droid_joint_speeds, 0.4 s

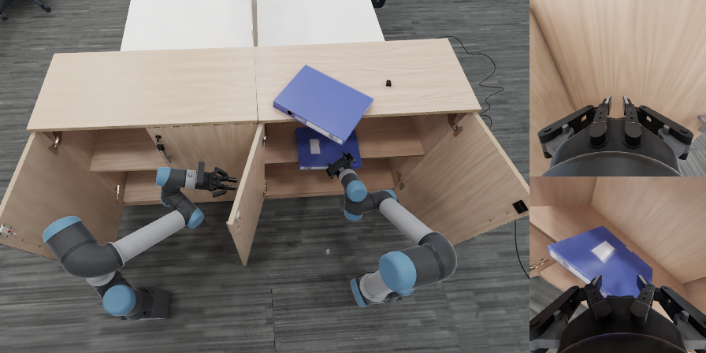R joints -170 -86 126 -186 -96 -34, 563 -395 -308, 84 3 -54, 36 -78 51, 69. L joints -228 -77 106 -184 -132 17, 411 99 -193, -4 -95 -31, -100 4 0, 24. Camera -119 -3 948, 44 -3 -90, -6 -100 0

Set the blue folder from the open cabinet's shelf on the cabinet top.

[-0.09, 0.35, 0.41, -1.31, 0.24, -1.03, 0.05, 0.00, 0.00, 0.00, 0.00, 0.00, 0.00, 0.71]
